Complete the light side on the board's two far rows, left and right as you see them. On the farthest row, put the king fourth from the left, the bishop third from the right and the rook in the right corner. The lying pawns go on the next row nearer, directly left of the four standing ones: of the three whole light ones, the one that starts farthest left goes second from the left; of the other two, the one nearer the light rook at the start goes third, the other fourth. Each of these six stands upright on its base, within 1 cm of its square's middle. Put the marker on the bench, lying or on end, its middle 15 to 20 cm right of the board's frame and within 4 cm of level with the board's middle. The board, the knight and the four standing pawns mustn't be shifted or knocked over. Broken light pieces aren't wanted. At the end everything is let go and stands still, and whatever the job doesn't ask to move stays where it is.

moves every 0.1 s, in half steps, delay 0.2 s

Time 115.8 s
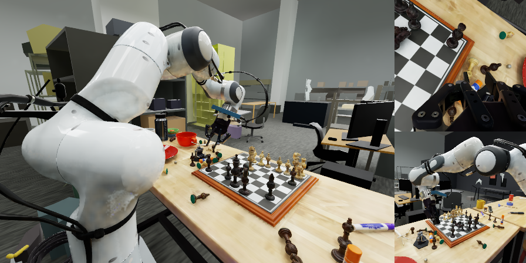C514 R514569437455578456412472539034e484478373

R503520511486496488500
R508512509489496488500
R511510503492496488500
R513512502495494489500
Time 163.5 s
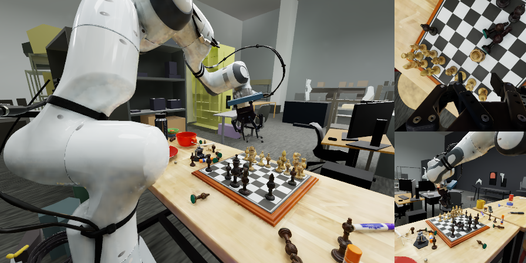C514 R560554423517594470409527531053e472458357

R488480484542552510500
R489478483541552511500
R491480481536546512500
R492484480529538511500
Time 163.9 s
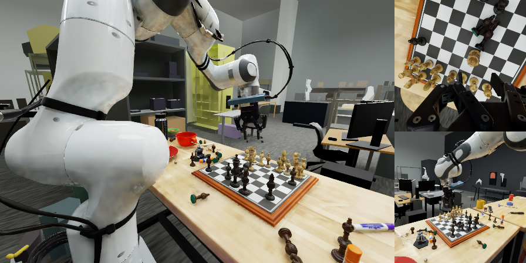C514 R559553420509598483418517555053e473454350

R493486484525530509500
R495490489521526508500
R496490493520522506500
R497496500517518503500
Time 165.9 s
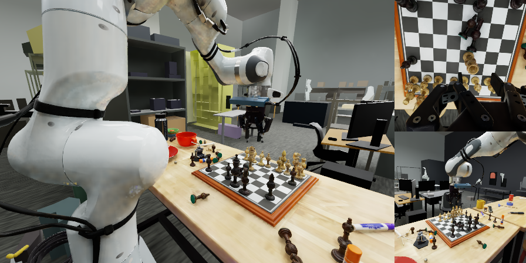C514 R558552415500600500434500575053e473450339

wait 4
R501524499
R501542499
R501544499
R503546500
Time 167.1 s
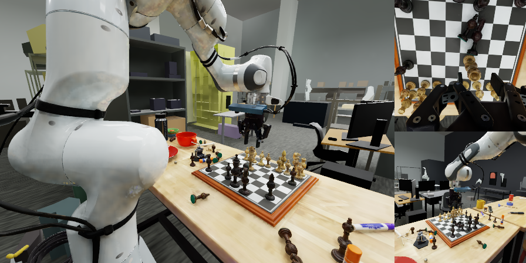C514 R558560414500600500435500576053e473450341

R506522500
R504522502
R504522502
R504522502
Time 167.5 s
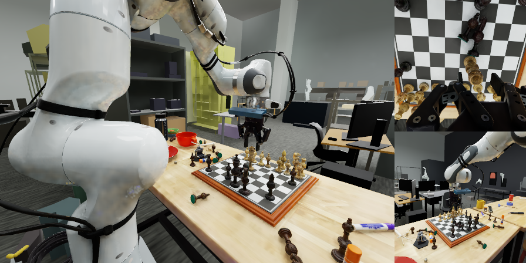C514 R558563414500600500435500576053e473451343

R506522500
R506518500
R507512502
R506508503
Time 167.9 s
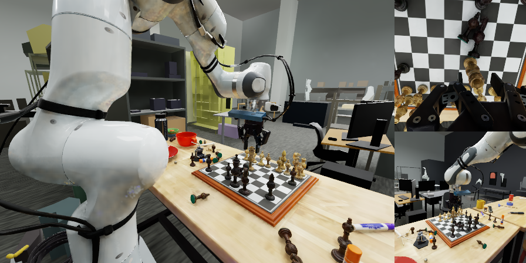C514 R558565414500600500435500576053e474452344

R506504503
R506504503
R506504503
R504504502
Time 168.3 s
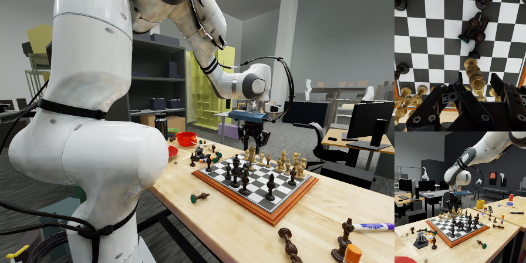C514 R558566414500600500435500576053e474452345

R504502502
R504500502
R504498502
R504498502
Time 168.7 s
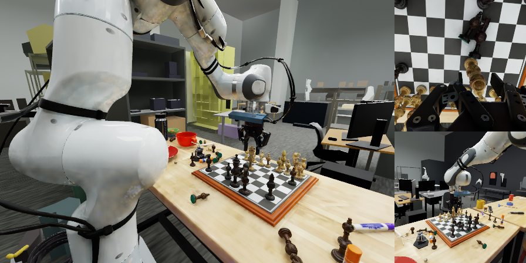C514 R558567414500600500434500575053e474452345

R504498502
R503498503
hold
hold
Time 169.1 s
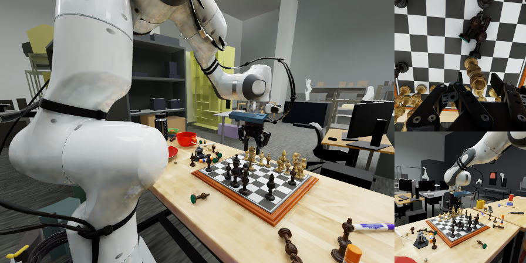C514 R558567414500600500434500575053e474452345

hold
R499500499500500500460
R497500497500500500460
R497498497500500500460
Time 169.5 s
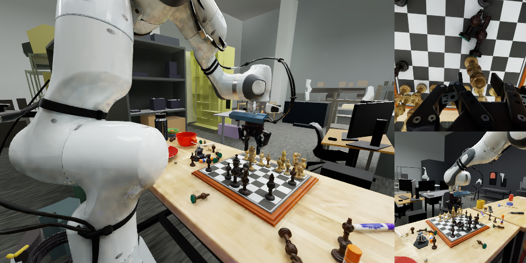C514 R559567415500600500434500575053e474452346

R497498497500500500461
R497498497500500500471
R497500497500500500474
R497500497500500500474
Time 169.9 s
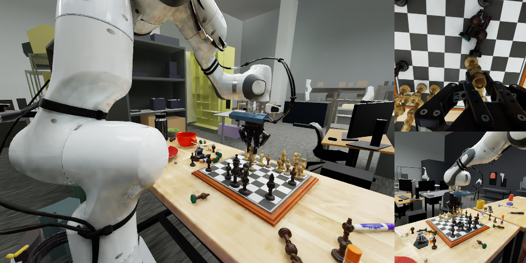C514 R559567415500600500434500575026e474452346

R497500497500500500474
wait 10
R499488499
R497476500
R499452501
R499430501
R521396516
R543368531
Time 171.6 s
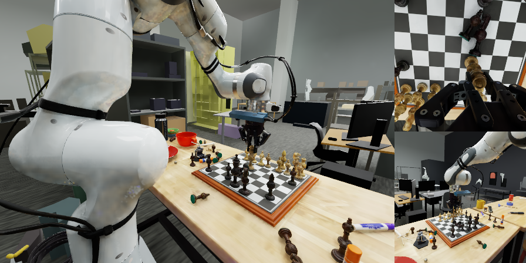C514 R559565415500600501434499575026e474452344

R565382546
R579408554494502497490
R583442559493502498490
R587484563492502500490
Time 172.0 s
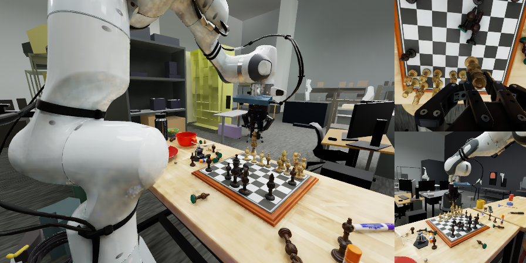C514 R562548418500600503433497574026e474451342

R583512564493500501490
R576528563493498501490
R565530557493498501490
R554524551494498503490
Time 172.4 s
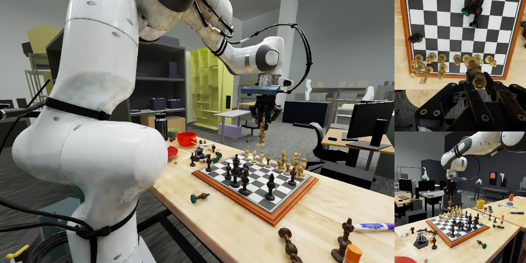C514 R572543423501600502435499576026e478456350

R543518545
R534512539
R527514532
R522516529
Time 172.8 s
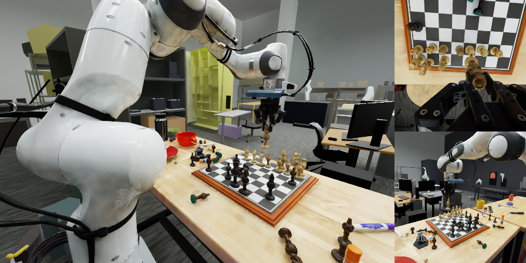C514 R578546428501600500435501576026e482461357

R518520527
R518522527
R515520524
R512516522
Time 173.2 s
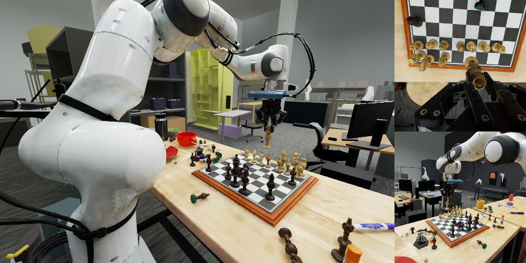C514 R581547430502600500435501576026e484464360

R509512521
R507510519
R508506517
R508500514
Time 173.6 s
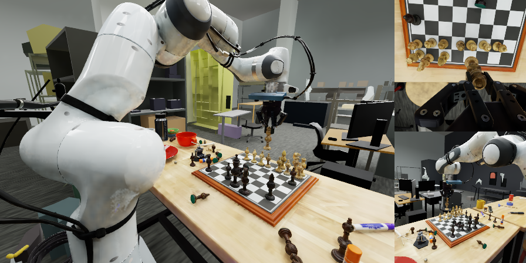C514 R582549431501600499435501576026e485466361

R505496511
R501494507
R500494503
R499496499
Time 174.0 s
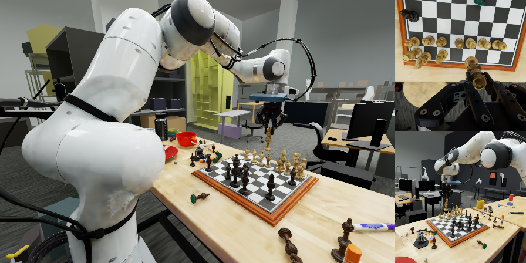C514 R583550432500600499434500575026e487469363

R497498497
R497500497
R497500497
R497500497
R497500497
R497500497
R497500497
R497500497
R497500497
R497518497
R497538497
R497554497
R501562501
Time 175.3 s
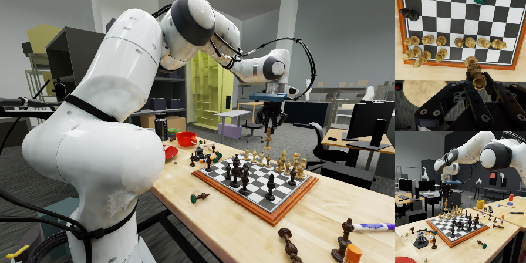C514 R583550432499600499434500575026e487469363

R506550506
R507548507
R508542509503498494490
R508538509503498494490
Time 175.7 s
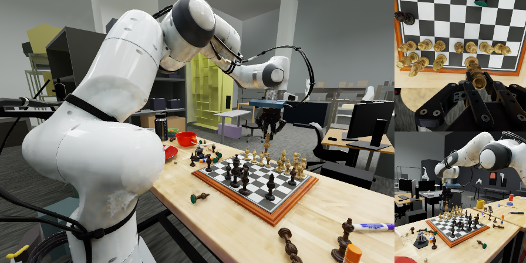C514 R582557431498600498435500576026e487469364

R508534509503498494490
R508530509
R508528509
R508528509
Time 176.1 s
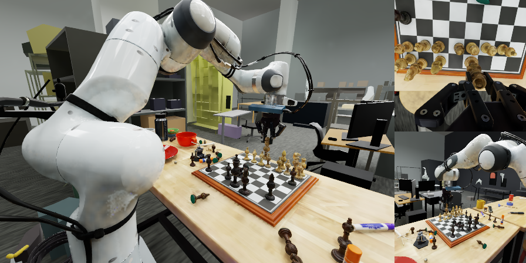C514 R582561431498600499435500576026e487470364

R508522509
R507520507
R503520506
R503516506
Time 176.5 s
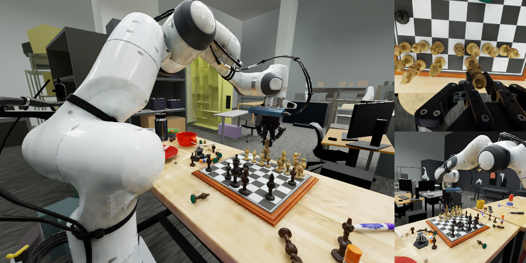C514 R582564431498600499435500576026e488471365

R504512507
R504508507
R505506509
R505506509
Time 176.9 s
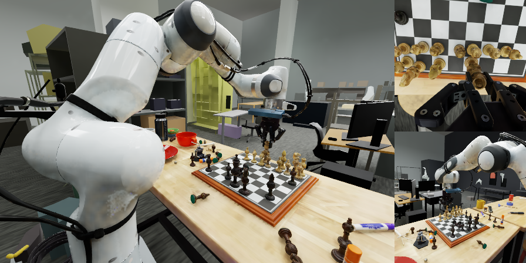C514 R582566431498600499435500576026e488471365

R505506509
R504506507
R501504504
hold
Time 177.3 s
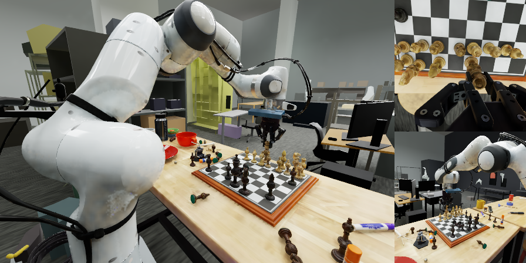C514 R582566431499600500434500575026e487471365

hold
hold
R501500499500500500524
R501500499500500500524
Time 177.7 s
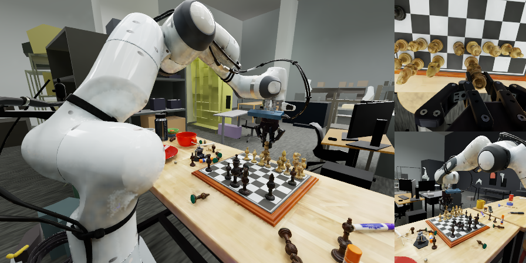C514 R582567432500600500434500575026e487471365

R501500499500500500524
R501500499500500500515
R501500499500500500506
hold
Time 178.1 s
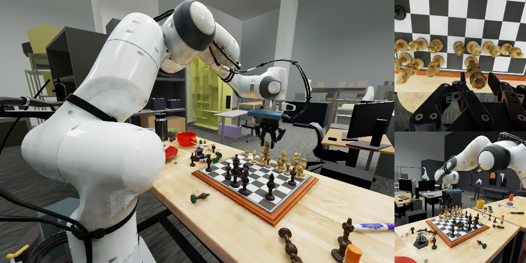C514 R582567432500600500434500575047e487471365

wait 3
R500482500
R500462500
R506422483
R514384468497500503500
R523362437494500508519
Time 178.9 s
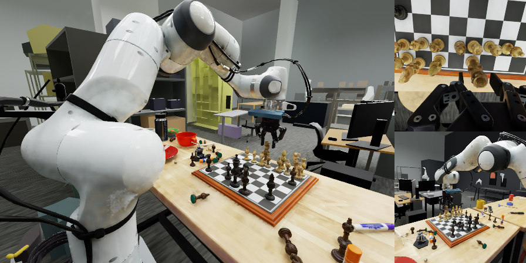C514 R583566432501600500434500575050e487471365

R532354412491500511519
R543360391488498511535
R551372380486498511525
R554378380484498509516
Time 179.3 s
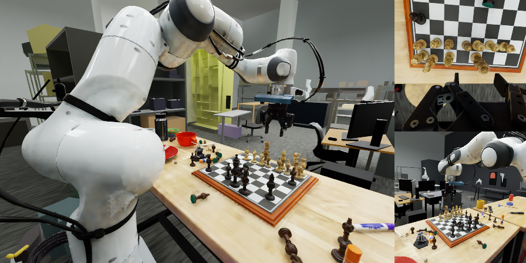C514 R587548425498600501434498575067e488467361

R556384381486500508506
R543410409486500505500
R531436434489500503500
R518466464487498501500
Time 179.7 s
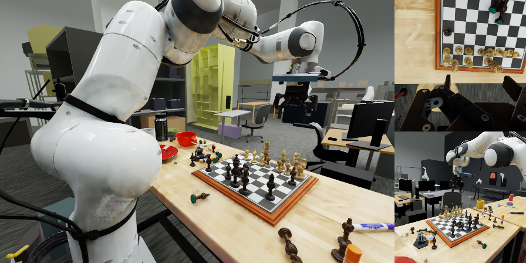C514 R594531409493600498434497575088e493466355

R509486480489498500500
R507494487489500500500
R506496486489500500500
R506494486489500500500
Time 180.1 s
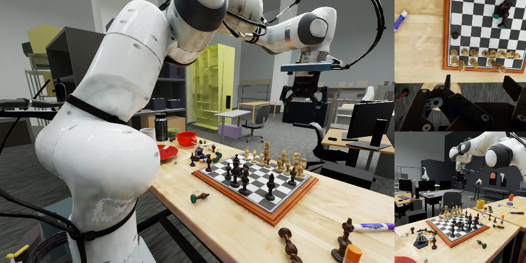C514 R596526404492600498434496575088e495466353

R506492486489500500500
R507492487492500500500
R506496492
R504498496
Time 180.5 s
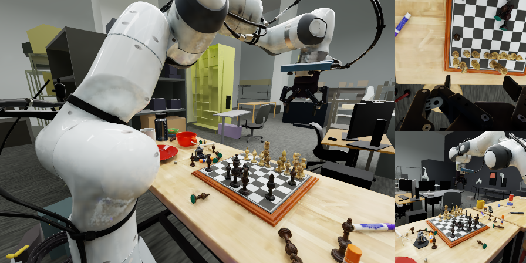C514 R596526403492600495433499574088e495467354

hold
hold
hold
hold
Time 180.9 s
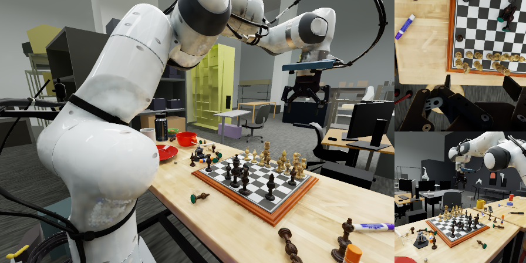C514 R597525402492599493433500574088e497468354

hold
hold
hold
hold
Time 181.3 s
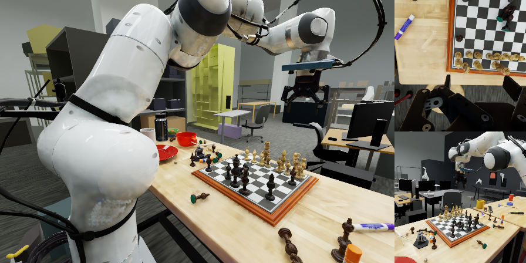C514 R597525402492599493434500575088e497468354

hold
hold
hold
hold
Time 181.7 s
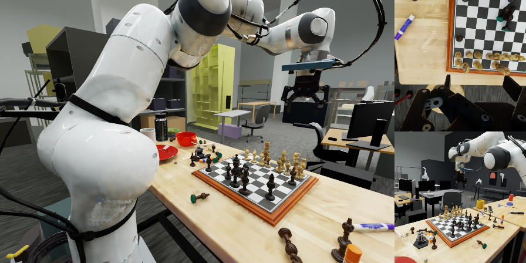C514 R597525402492599493434500575088e497468354

hold
hold
hold
hold
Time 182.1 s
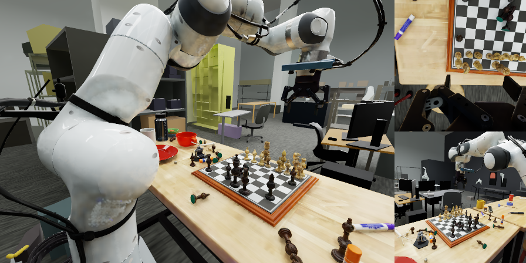C514 R597525402492599493434500575088e497468354

hold
hold
hold
hold
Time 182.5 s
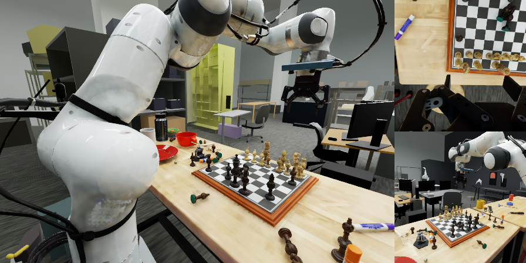C514 R597525402492599493434500575088e497468354

done
